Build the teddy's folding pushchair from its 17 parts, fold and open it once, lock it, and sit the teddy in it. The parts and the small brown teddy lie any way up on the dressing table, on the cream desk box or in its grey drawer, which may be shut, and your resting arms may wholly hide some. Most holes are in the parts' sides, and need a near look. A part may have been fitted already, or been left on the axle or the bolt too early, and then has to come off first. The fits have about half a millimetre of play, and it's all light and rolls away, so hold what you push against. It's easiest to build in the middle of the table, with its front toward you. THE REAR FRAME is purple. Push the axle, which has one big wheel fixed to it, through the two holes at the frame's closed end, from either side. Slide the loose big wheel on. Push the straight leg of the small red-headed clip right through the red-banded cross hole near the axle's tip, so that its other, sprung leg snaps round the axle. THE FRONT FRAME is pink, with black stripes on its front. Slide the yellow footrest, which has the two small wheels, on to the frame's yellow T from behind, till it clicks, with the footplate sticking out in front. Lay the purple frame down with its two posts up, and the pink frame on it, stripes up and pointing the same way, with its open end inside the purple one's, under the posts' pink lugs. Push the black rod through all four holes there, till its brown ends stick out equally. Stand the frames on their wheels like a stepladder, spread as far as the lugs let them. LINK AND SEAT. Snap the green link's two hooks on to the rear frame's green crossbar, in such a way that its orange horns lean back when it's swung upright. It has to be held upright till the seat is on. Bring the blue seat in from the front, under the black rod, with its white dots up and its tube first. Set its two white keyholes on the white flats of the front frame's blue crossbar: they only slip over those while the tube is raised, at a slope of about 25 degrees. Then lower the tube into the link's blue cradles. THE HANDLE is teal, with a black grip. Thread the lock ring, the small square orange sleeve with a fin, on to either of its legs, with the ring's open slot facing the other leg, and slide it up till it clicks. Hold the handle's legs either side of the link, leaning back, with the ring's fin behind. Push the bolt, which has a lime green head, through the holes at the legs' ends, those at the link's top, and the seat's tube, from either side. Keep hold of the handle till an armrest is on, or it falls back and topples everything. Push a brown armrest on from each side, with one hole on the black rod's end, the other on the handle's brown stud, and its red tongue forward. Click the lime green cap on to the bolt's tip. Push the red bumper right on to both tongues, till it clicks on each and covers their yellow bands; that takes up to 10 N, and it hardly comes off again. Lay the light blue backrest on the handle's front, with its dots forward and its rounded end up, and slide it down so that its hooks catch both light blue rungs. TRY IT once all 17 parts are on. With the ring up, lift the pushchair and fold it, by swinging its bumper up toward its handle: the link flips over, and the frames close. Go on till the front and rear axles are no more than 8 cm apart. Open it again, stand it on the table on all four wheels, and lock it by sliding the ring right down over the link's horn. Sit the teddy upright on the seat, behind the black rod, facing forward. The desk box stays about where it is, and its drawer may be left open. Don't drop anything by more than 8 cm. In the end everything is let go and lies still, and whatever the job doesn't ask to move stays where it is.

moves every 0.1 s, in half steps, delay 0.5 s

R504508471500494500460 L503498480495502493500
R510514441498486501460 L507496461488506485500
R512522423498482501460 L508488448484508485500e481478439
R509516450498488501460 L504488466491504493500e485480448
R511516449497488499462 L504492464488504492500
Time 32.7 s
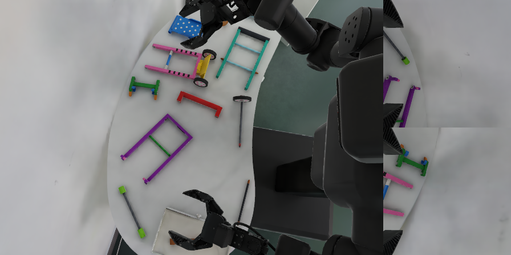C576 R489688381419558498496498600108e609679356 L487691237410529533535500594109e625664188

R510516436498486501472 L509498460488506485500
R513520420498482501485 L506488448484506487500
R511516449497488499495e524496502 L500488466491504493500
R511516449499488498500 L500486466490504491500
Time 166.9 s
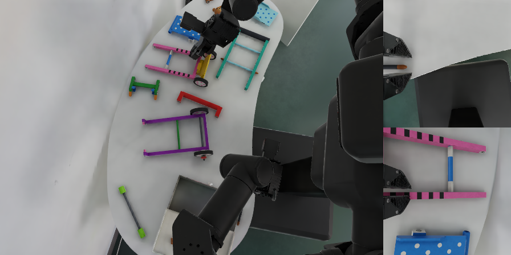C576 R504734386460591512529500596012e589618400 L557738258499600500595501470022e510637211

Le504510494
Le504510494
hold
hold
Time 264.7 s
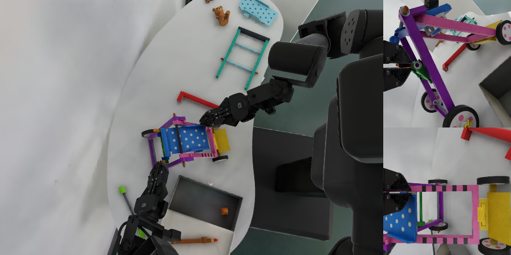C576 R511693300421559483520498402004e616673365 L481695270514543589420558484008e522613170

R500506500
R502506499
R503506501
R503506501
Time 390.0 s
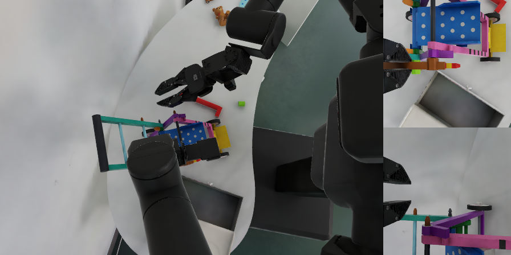C576 R479676316418554482522501402028e581628396 L488683266499600500522500403012e519566207

R517514549502502495500
R522520558502500493500
R526526574505500490500
R518520553503502492500
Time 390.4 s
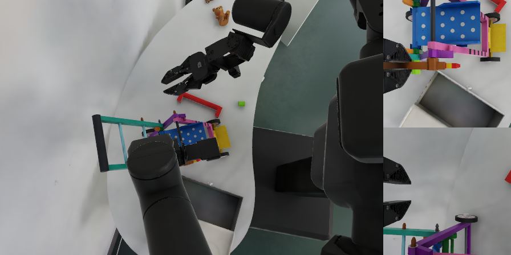C576 R484680327421559483523502403028e590623400 L488683266499600500522500403012e519566207

R518516553504502494500
R522520558503500492500
R526526576505502490500
R518518553504502494500
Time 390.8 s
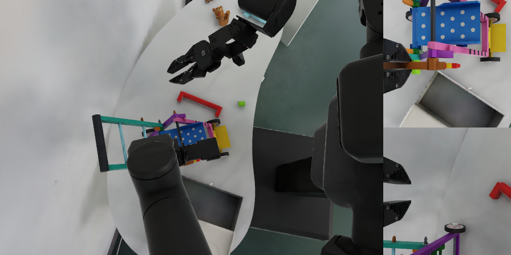C576 R488683337424563484523503403028e597618401 L488683266499600500522500403012e519566207

R520518552504502494500
R526522557503500490500
R526526576505500490500
R518518553502500495500
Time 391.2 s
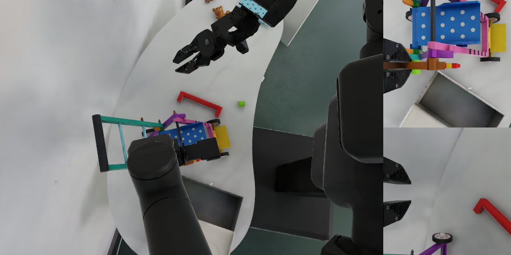C576 R492687348427567485524504403028e604614402 L488683266499600500522500403012e519566207

R520518552504502494500
R524522557503500490500
R528524573505502490500
R518518553504502494500
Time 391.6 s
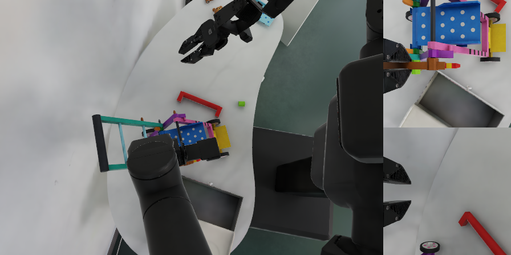C576 R496691358431571486525505403028e609611402 L488683266499600500522500403012e519566207

R521518550502502495500
R524522559503500492500
R528526575505502490500
R519518551502502493500
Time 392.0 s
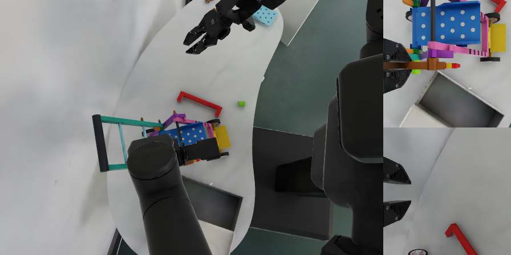C576 R500694369435575487526506404028e613609402 L488683266499600500522500403012e519566207

R521518550503502492500
R524520559503500492500
R529524572505500492500e502484499
R522518552503502492500e500486500
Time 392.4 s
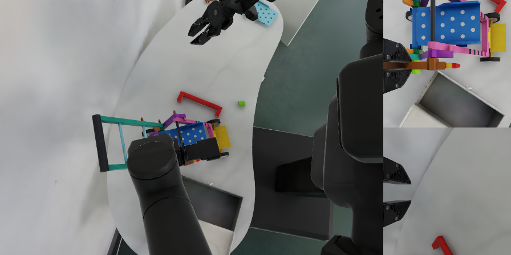C576 R504698380438578489526507404028e615607401 L488683266499600500522500403012e519566207

R523520549503502492500
R524520557502500493500
R527522571503500492500
R522518552503500492500
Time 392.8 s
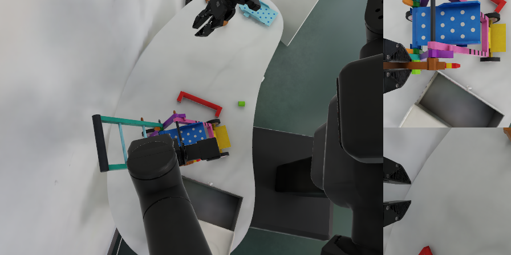C576 R508702391442581491527508404028e616606401 L488683266499600500522500403012e519566207

R520518548503500492500
R523520555503500492500
R526522569503502492500
R520518546502502493500
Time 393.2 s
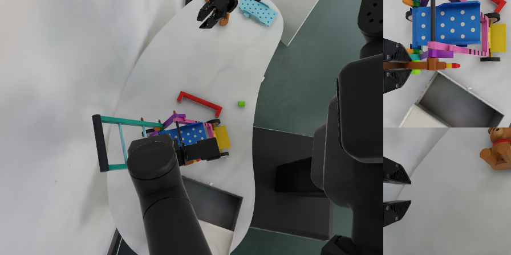C576 R513706402447584492527509404028e616605401 L488683266499600500522500403012e519566207

R520518546502500493500
R522522554503498492500
R526524569505500492500
R519518544502500493500
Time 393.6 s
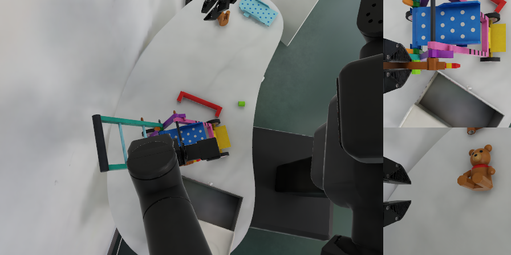C576 R518710415452587495528510405028e615606401 L488683266499600500522500403012e519566207

R518518547502502493500
R523520555502500493500
R525522567503500492500
R520518546504500494500
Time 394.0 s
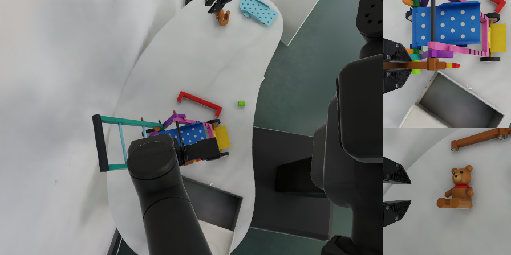C576 R522713424456590496529511405028e614608402 L488683266499600500522500403012e519566207

R519518544502500495500
R522522554502500493500
R529524566505502490500
R519518544502500493500
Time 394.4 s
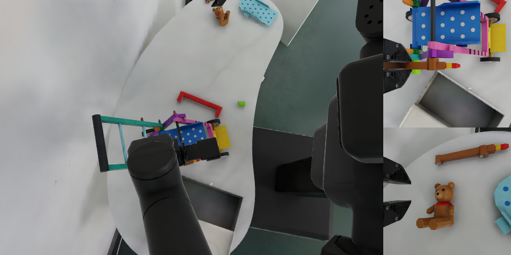C576 R526717434461592498530511405028e611611402 L488683266499600500522500403012e519566207

R513514536500500496500
R512512536503500497500
R513512534503502497500
R510510526
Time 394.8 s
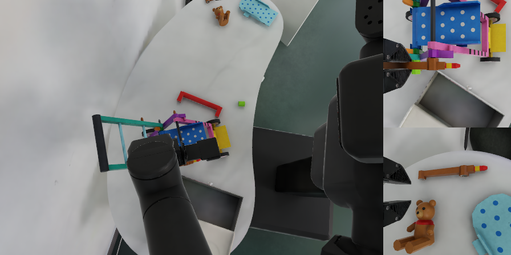C576 R530721445465594500531512406028e608614402 L488683266499600500522500403012e519566207

R508508521501500497500
R506506517
R503504514
R506504515501500497500
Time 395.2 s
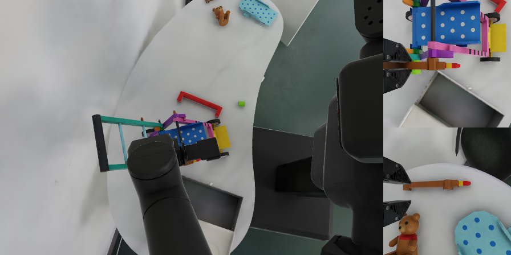C576 R534724453469595502532512406028e605619402 L488683266499600500522500403012e519566207

R506504515
R502504512
R504502509
R501500504
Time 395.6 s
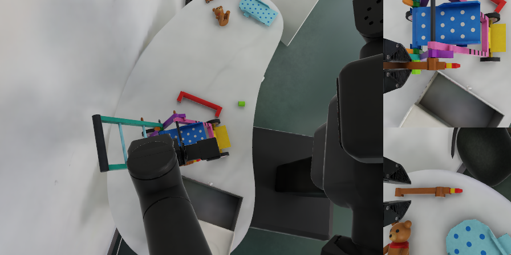C576 R535725457470595502532512406028e603621401 L488683266499600500522500403012e519566207

hold
hold
hold
R496516500
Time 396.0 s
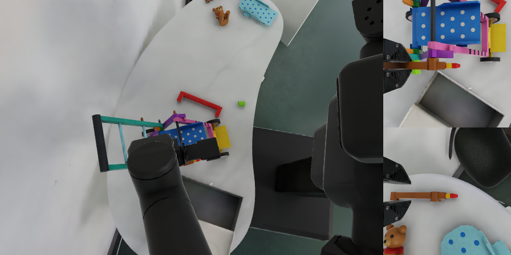C576 R536726460471596503532512406028e601623401 L488683266499600500522500403012e519566207

R491528499502500499500
R488532496
R493526498
R496520500502500499500
R498518501
R498516501
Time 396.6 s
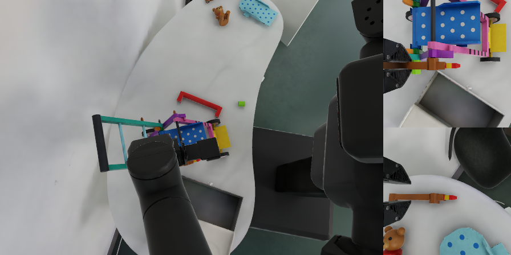C576 R535728460471596503532513406028e600624401 L488683266499600500522500403012e519566207

R498516501
R498514501
R498512501
R500510500
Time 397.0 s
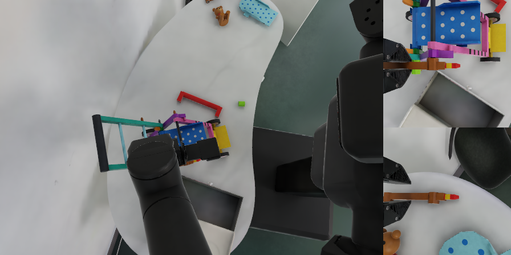C576 R533732460472596504532514406028e597628400 L488683266499600500522500403012e519566207

R500504500500502500472
R500502500500500500472
R500500500500500500481
R500500500500500500489
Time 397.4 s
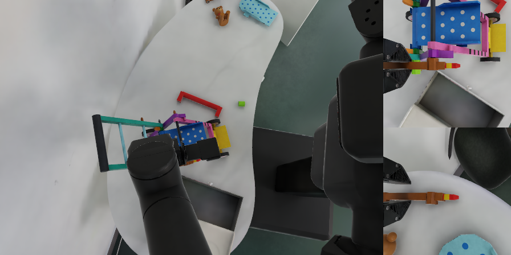C576 R533735460472596504532514406028e595630399 L488683266499600500522500403012e519566207

R502500499500500500489
R502500499500500500489
hold
hold
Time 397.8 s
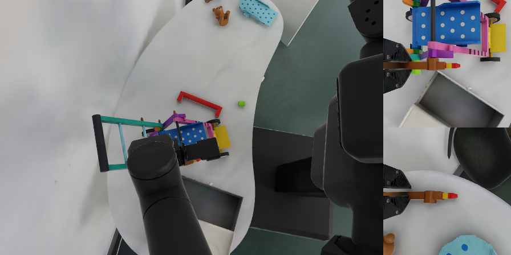C576 R533736460472596505532514406012e594631398 L488683266499600500522500403012e519566207

hold
hold
R496464491
R493426481
R478430464
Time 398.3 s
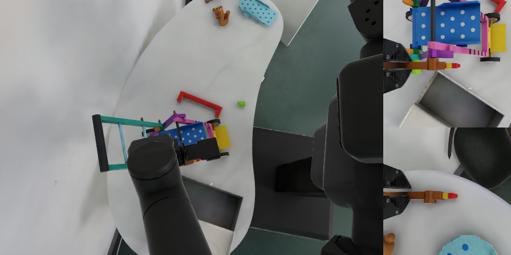C576 R533736460472596504532514406012e595630399 L488683266499600500522500403012e519566207

R466456444499500503490
R464474426
R473478452
R474478454499500503490
R473476446
R464472432496500501490
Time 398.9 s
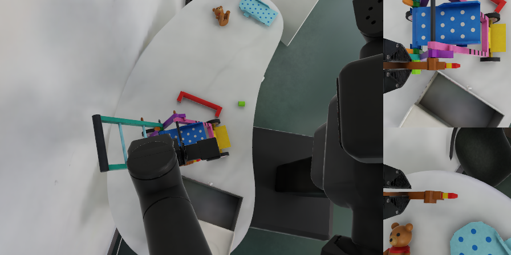C576 R532726454473596505531514406012e601622401 L488683266499600500522500403012e519566207

R472478455
R472478455
R472478444
R463474431499500503490
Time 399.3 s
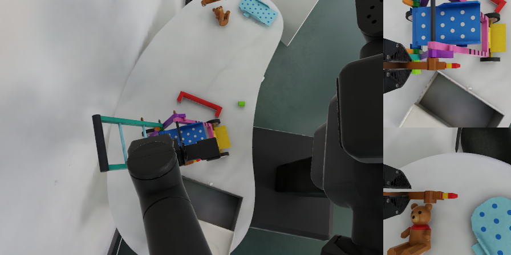C576 R527723443473596504530512406012e603618402 L488683266499600500522500403012e519566207

R472478455
R472478453
R470478443498500501490
R462474427
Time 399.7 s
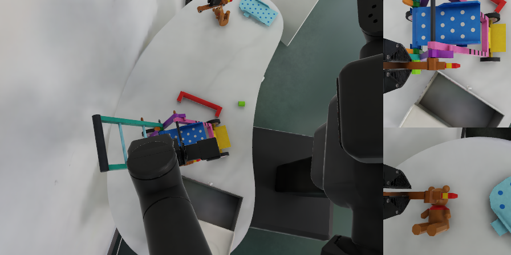C576 R523719431474596503530511405012e604617402 L488683266499600500522500403012e519566207

R468478450
R471478451497500503490
R471478445
R462474429
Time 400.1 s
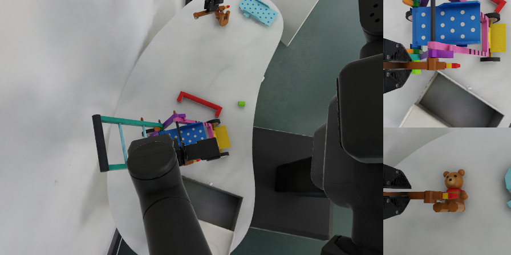C576 R519716422474597503529511405012e603616402 L488683266499600500522500403012e519566207

R471480451
R471478451498500501490
R471476445
R460472428497500503490
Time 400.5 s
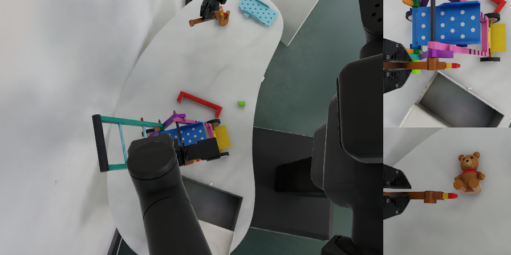C576 R515713411474597502528509404012e600617402 L488683266499600500522500403012e519566207

R471478451
R472480453
R470476443498500501490
R462474429
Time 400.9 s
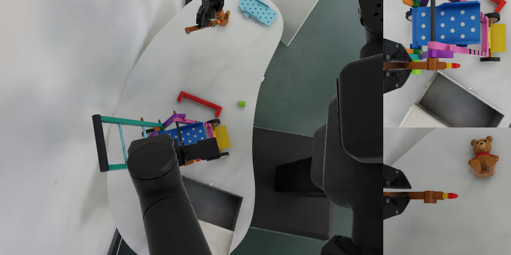C576 R510709399475597501527508404012e595619401 L488683266499600500522500403012e519566207

R470478456
R472480455497502503490
R471478445
R465474430
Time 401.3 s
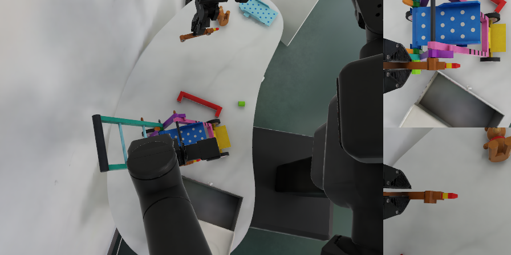C576 R506706390475597501527508404012e590621400 L488683266499600500522500403012e519566207

R472480455496500501490e467484493
R472480455e469476492
R473478452
R467476435498502501490
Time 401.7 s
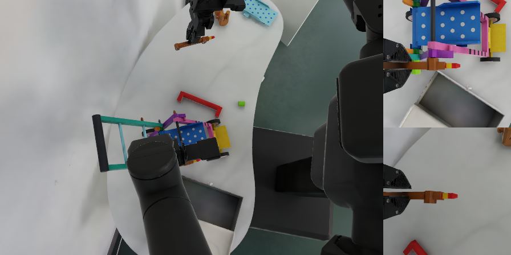C576 R501702377475597500526507404012e582624397 L488683266499600500522500403012e519566207

R476484453
R475484456
R472480444e464478484
R468476431496500501490e458476479
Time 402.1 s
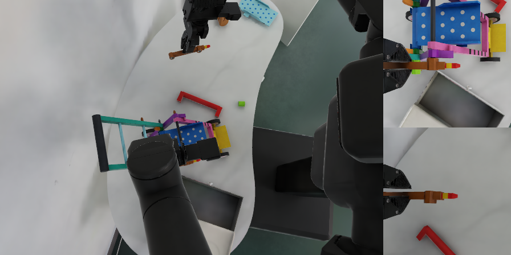C576 R497699368475597498526505404012e576623395 L488683266499600500522500403012e519566207

R476480460
R476482458
R472480444500502500490
R469476430498502501490
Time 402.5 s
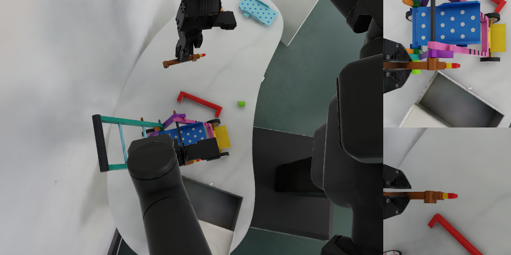C576 R493696357475597498525504403012e569623392 L488683266499600500522500403012e519566207

R477482455
R479484455
R472480444498502501490
R469476430
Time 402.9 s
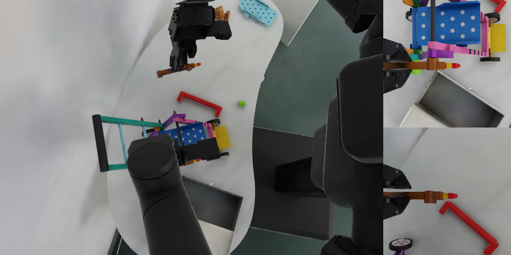C576 R488692346475597497524503403012e562620389 L488683266499600500522500403012e519566207

R477482455
R480484454500502500490
R480484452
R480482448498500501490
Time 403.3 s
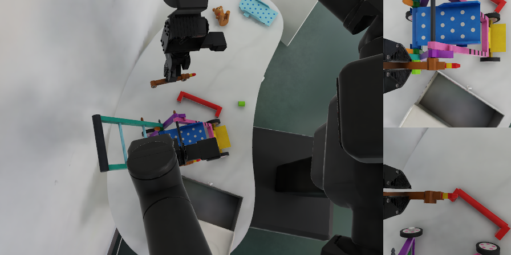C576 R484689336475597496523502403012e556619384 L488683266499600500522500403012e519566207

R481486462
R485488471
R492492473
R496494478
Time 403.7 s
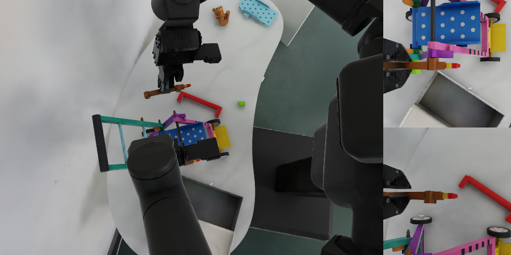C576 R480685325475597496522501403012e549617378 L488683266499600500522500403012e519566207

R499496481
R499496481
R499496481
R500496483
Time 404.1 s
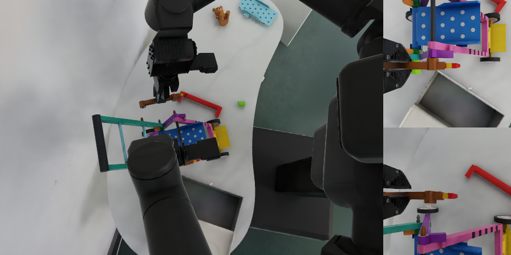C576 R478683318475597495522501403012e545617374 L488683266499600500522500403012e519566207

R500496483
R500496487
R499496492
R497496497
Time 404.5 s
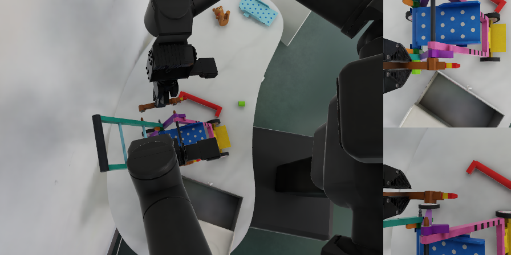C576 R478683314475597495522501402012e544616372 L488683266499600500522500403012e519566207

R497496497
R497498499
R497498499
R500498500
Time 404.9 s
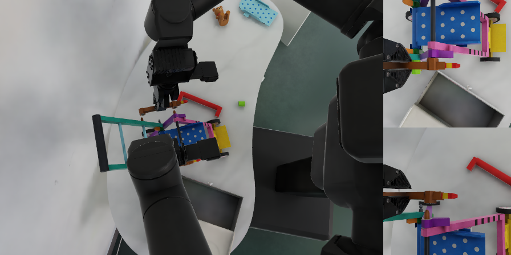C576 R478683312475597495522501402012e543617371 L488683266499600500522500403012e519566207

R497498497501500497490
R494500496502498495490
R495500498
hold
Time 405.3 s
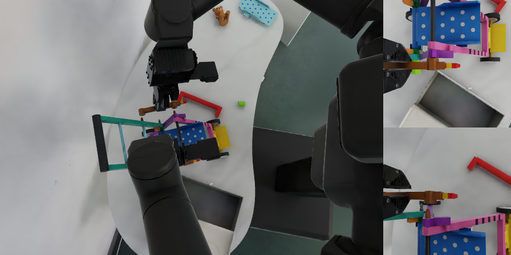C576 R478683312475597495522501403012e543616371 L488683266499600500522500403012e519566207

R502500495
R502500489
R502500489
R504500488
R505500485
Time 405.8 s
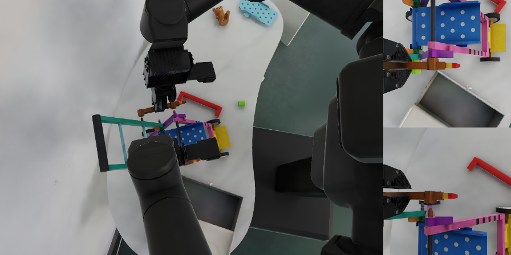C576 R477682311477597496523501403012e541615369 L488683266499600500522500403012e519566207

R506500487
R504500494
hold
hold
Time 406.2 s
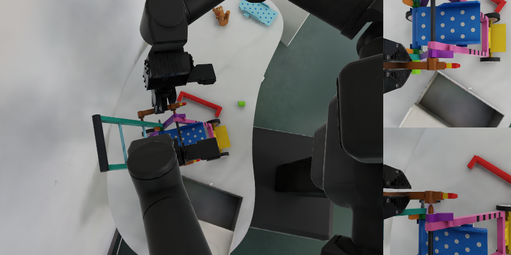C576 R477682310477597496523501403012e541616368 L488683266499600500522500403012e519566207

hold
R502500493
R502500489
R504500483
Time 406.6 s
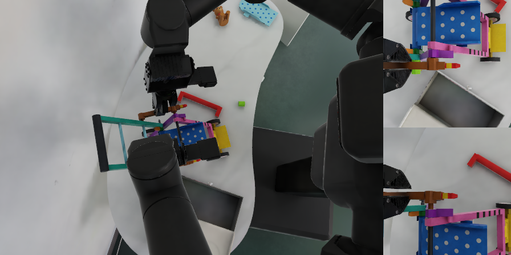C576 R478682308477597496523502403012e541616368 L488683266499600500522500403012e519566207

R504498483
R503500490
R502500493
R502500495
R502500495
R502500495
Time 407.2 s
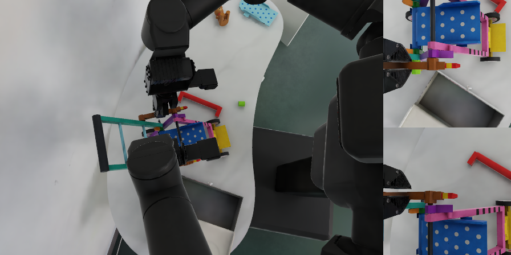C576 R478682306477597496523502403012e540616367 L488683266499600500522500403012e519566207

R502500495
R502500495
R502500495
R502500495
R501500497
R501500497
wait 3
R501500497500500500517 L500500500500500500517
R501500497500500500517 L500500500500500500517
R500500500500500500514 L500500500500500500514
R495500508502502499505 L500502496497498499506
R495500510 L500502496
R497500508
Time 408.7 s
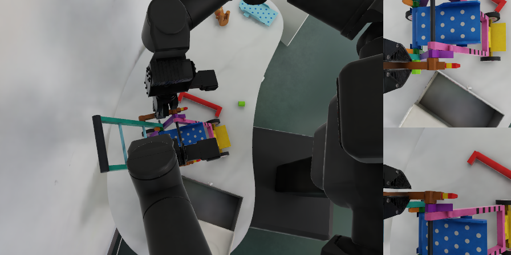C576 R478682306477597496523502403013e540616367 L488683266500600500522500403013e519566207

R498500505
R498500505
R497500503
R499500503
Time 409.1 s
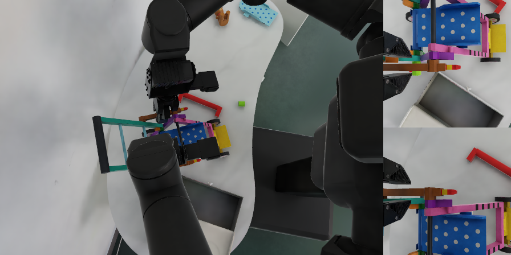C576 R479682304478597495523501403027e540616367 L488683267500600500523500403027e519566207

hold
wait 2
R503486501 L500486500
R507472502 L500470500
R511446500 L499444503
